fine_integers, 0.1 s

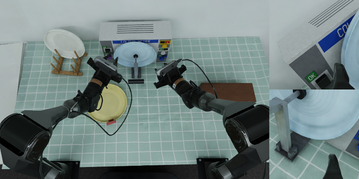R 410 -105 106, 79 39 -47, 50 -85 13, 39. L 422 97 177, 92 -33 -19, -39 -80 -46, 28. Camera 3 -5 858, 38 2 -92, 0 -100 -2
41003,-10465,10643,-24479,-7768,-15181,3907,42224,9739,17732,-21547,9596,-19360,2780

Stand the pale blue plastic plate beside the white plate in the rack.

38764,-10161,11956,-24741,-10881,-14592,4000,42221,9731,17732,-21554,9593,-19366,2838
